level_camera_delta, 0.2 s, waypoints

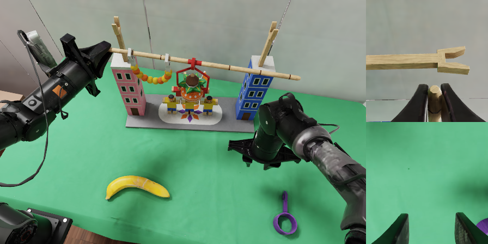R 195 599 227, 7 100 -4, 97 -8 -24, 36. L -176 386 416, 53 0 85, 0 -100 1, 10. Camera 724, 0 86 51, 100 0 0

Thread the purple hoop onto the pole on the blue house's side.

R526522481489499505499 L500500500500500500490
